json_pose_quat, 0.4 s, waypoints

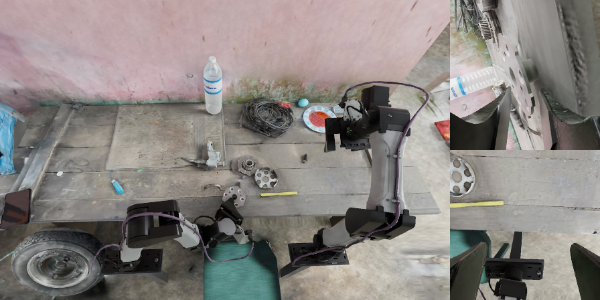R 275 -381 301, 44 1 -90, 2 -100 -1, 87. L 196 -24 28, 70 -57 -42, -32 27 -91, 30. Camera -160 27 977, 54 -3 -84, -4 -100 1
{"right": {"position": [0.275, -0.381, 0.301], "rotation": [0.004, -0.974, -0.007, -0.228], "gripper": 0.087}, "left": {"position": [0.196, -0.024, 0.028], "rotation": [0.234, -0.358, 0.763, -0.485], "gripper": 0.030}}

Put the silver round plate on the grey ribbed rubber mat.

{"left": {"rotation": [0.233, -0.359, 0.765, -0.482], "gripper": 0.011}}
